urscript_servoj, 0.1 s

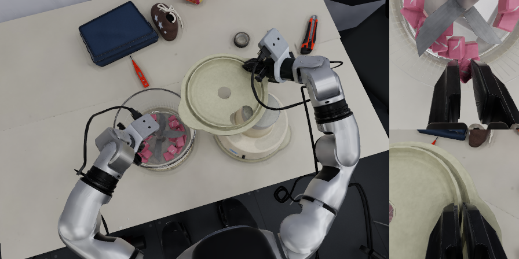R joints -86 -64 43 37 57 53 49, 409 -195 207, 60 55 -59, 59 -80 -15, 7. L joints -100 60 -80 5 -44 66 -53, 319 130 99, 11 -17 -98, -90 -43 -3, 12. Camera 138 30 831, 24 -7 -97, -30 -95 0
servoj([-1.5026, -1.1239, 0.7459, 0.6391, 0.9865, 0.9221, 0.8471]) # right
rq_move(235) # right
servoj([-1.7504, 1.0445, -1.3950, 0.0819, -0.7714, 1.1572, -0.9287]) # left
rq_move(218) # left

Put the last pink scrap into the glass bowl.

rq_move(255) # right
servoj([-1.7507, 1.0389, -1.3886, 0.0942, -0.7725, 1.1588, -0.9283]) # left
rq_move(222) # left
